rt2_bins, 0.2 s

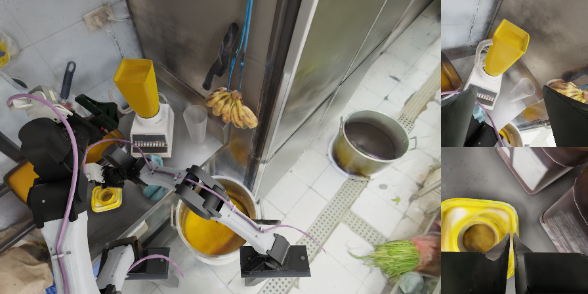R 260 377 45, -11 85 -51, 95 23 18, 4. L 279 246 450, 99 6 -13, 11 -87 47, 87. Camera -130 -43 963, 51 -1 -86, -2 -100 0

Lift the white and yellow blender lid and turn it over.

0 127 127 131 133 136 122 255 128 128 128 128 128 128 0
